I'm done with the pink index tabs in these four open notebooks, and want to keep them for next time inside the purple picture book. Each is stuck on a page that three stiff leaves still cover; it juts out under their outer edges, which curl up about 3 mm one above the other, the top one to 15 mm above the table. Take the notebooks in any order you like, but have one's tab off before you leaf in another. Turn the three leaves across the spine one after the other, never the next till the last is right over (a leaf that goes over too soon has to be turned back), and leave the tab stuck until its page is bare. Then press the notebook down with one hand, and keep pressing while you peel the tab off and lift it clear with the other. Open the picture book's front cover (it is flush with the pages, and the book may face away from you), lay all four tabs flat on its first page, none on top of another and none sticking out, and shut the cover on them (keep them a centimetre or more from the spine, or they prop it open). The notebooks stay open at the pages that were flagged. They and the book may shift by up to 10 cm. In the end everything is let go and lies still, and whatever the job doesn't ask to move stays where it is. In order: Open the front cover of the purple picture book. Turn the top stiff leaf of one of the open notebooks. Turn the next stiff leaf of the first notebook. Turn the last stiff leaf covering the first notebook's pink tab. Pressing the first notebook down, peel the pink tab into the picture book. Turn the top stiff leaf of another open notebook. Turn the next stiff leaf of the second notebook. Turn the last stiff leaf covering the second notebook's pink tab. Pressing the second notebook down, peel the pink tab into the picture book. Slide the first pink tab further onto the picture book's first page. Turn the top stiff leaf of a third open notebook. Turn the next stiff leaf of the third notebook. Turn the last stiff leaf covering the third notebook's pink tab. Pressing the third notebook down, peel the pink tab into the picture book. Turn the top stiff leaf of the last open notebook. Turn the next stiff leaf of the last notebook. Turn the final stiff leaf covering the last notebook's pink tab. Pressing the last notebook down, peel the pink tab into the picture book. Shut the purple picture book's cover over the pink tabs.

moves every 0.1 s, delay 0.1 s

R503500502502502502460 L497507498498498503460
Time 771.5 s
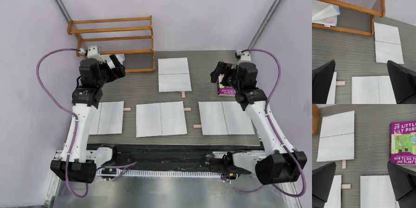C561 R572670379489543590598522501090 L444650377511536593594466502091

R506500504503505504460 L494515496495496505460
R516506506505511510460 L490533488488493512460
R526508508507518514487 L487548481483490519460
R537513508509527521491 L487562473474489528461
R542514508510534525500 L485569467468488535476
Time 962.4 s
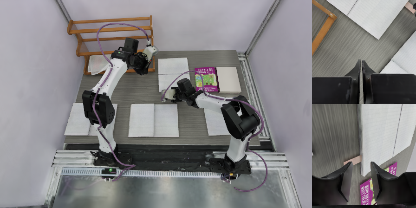C561 R525722388467573560499436577031 L479686400551575542562503421000

L501510501
L502506500
L502502499
L502501499
L502501499
L502501499
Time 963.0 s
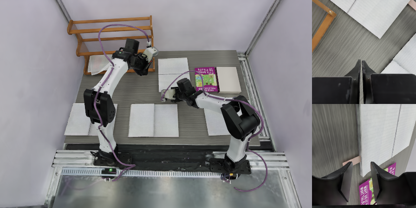C561 R525721388467573560499436577031 L478689400550576541562502422000

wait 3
L501499499
L501499499
L501499499
L501499499
L501499499
L501498499
R501501499500500500481
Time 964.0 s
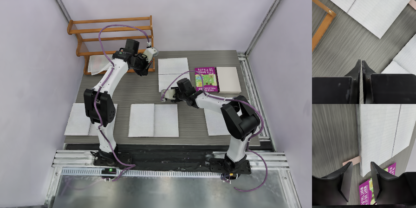C561 R525721388467573560499436577031 L478689400550576541562502422000

R501501499500500500481
R501501499500500500485
hold
hold
hold
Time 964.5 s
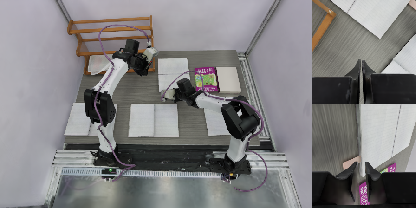C561 R525721388467573560499436577012 L478689400550576541562502422000

hold
hold
hold
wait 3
R497499504505500500500
R494499507510501501500
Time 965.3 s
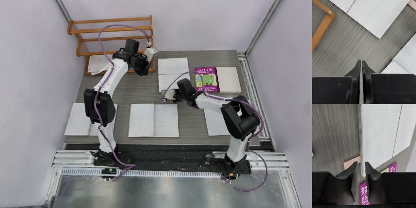C561 R525722388467573560499436577012 L479689400550576541562502421000

R487505506513500501500
R481510505515499501500
R487520506509499501500
R496528507503499500500
R503524509
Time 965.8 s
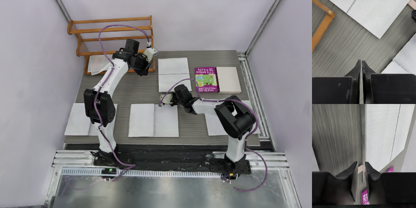C561 R520727388466566567497428569012 L479689400550576541562502421000

R505518509
R505514507
R504513507
R504513507
R504516506
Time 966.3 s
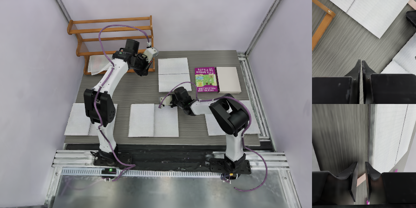C561 R520732389465564568497426568012 L478689400550576541562502421000

R504517505
R504518505497501499500
R504519506496501499500
R504519507495501499500
R505521506493501498500
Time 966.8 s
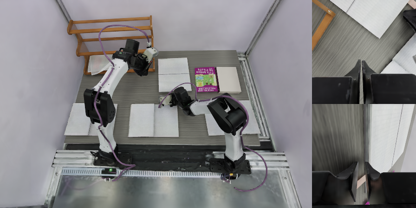C561 R519732391464561571498424564011 L478689400550576541562502421000

R508524505491500497500
R509524503490500497500
R510525501489500496500
R510518502490501497500
R509511504491501497500
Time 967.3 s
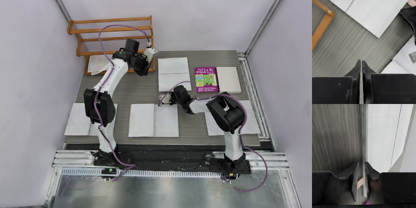C561 R519732394464561571498423564011 L478689400550576541562502421000

R509506504492501498500
R509500505493501498500
R509496506494501499500
R509492508495502499500
R509483513500502500500
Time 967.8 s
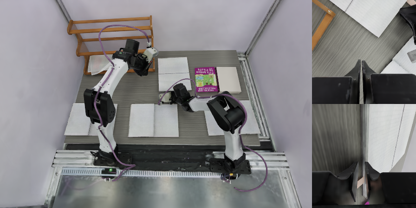C561 R519732395465564568496426567011 L478689400550576541562502421000

R509474517504503500500
R504465520513503502500
R499456522520502503500
R497460521522501503500
R499470517520501502500
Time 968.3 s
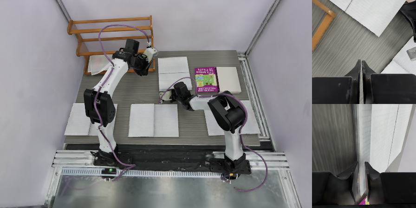C561 R520729398466560572497423563011 L479689400550576541562502421000

R502478512514501501500
R501483509510501501500
R500486507507501501500
R500490505504501501500
R500493504503500501500
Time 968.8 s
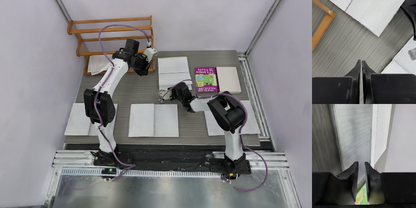C561 R520724401466550579497415553011 L479689400550576541562502421000

R500494503
R500494503
R500496502
R501497501
R501498501
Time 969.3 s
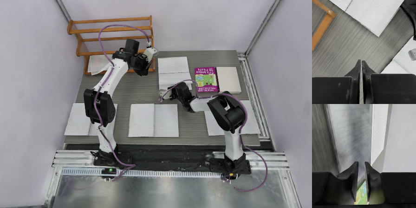C561 R520722402466548580498414551011 L479689400550576541562502421000

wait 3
R501499503499499499509
R500499506498498498509
R500491518498498497506
R498483530497498497500
R496472545499498499500
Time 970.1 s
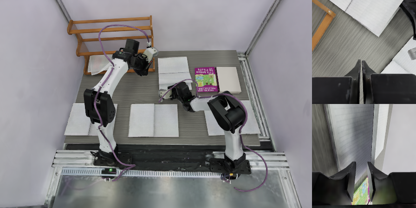C561 R520721403466549580496414551019 L479689400550576541562502421000

R495472551
R495487551497497498500
R495501551495497496500
R495513552494497497500
R495519554494497497500
